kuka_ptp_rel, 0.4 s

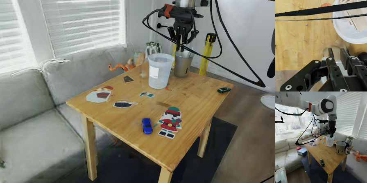R joints -8 8 -4 -91 -3 101 84, 599 -139 177, 2 -5 -100, 100 -8 2, 20. Camera 323 605 420, 48 -71 -52, -83 -56 0

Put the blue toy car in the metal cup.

PTP_REL {A1 0.52, A2 -1.13, A3 1.35, A4 -1.55, A5 5.90, A6 -1.11, A7 -3.24}
GRIP(19.4)
